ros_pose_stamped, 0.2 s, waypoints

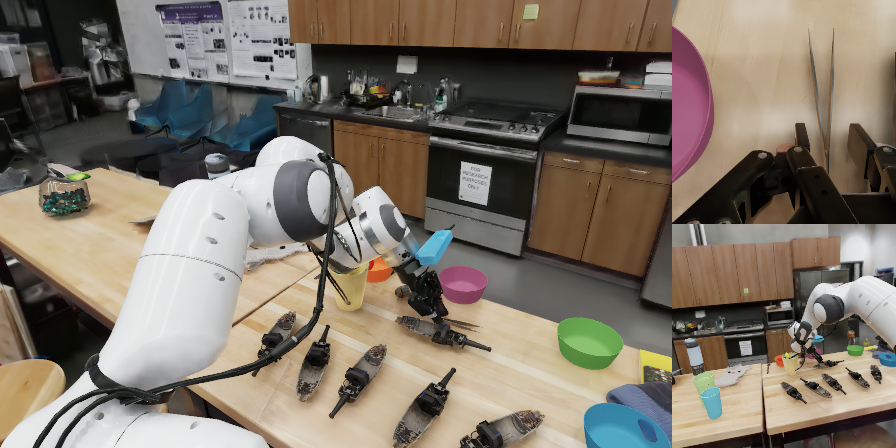R 720 -45 16, 3 -57 -82, -100 -5 0, 35. Camera -125 -305 676, 76 48 -43, 52 -85 -4
pose: {position: {x: 0.7198, y: -0.0453, z: 0.0160}, orientation: {x: 0.693, y: -0.657, z: 0.216, w: 0.204}}
gripper: {position: 0.0345}

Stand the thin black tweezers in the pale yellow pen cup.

pose: {position: {x: 0.7191, y: -0.0453, z: 0.0167}, orientation: {x: 0.694, y: -0.654, z: 0.217, w: 0.206}}
gripper: {position: 0.0305}
